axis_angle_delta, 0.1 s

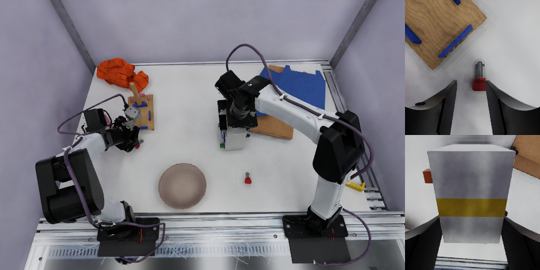R 314 -61 124, 34 3 -94, 9 -100 0, 70. L 323 324 47, 60 -38 -71, -59 -81 -6, 39. Camera -137 47 855, 50 1 -86, -1 -100 -2

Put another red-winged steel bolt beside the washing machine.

right position: 0.1 0.1 -0.2; rotation: -0.37 0.80 -0.48 0.1; gripper: 2.8
left position: -0.6 -0.2 -2.0; rotation: -0.09 0.91 0.41 3.7; gripper: 4.0
